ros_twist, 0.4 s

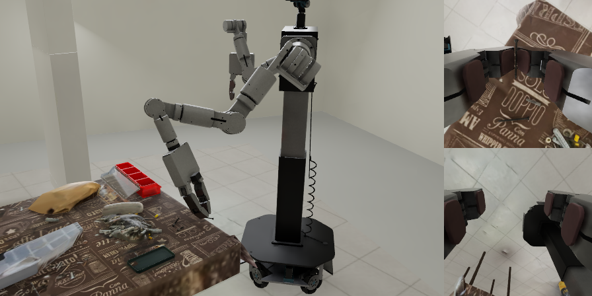R 353 -442 203, 0 2 -100, -100 3 0, 101. L 290 820 54, -42 6 -90, 15 99 0, 15. Base. Head 53 44. Camera -56 2255 864, 18 -92 -34, -98 -19 0

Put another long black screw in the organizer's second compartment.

right_twist: {linear: {x: 0.000, y: 0.000, z: 0.000}, angular: {x: 0.00, y: 0.00, z: 0.00}}
right_gripper: {position: 0.101}
left_twist: {linear: {x: 0.002, y: -0.003, z: 0.009}, angular: {x: 0.00, y: -0.01, z: 0.00}}
left_gripper: {position: 0.015}
cmd_vel: {linear: {x: 0.000, y: 0.000}, angular: {z: 0.000}}
head: {pan: 0.00, tilt: 0.00}
